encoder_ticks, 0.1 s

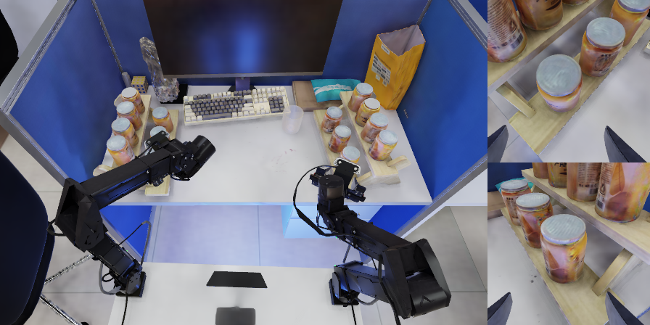R joints 16 66 18 24 40 17, 327 -320 128, 84 -41 -34, -44 -90 0, 79. L joints -37 90 70 -59 -52 -77, 325 234 167, 53 55 -65, 72 -70 0, 80. Camera -181 -23 925, 56 2 -83, 4 -100 1
2228,2801,2256,2326,2501,2246,79,1630,3069,2846,1372,1455,1168,80

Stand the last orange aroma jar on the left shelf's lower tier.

done
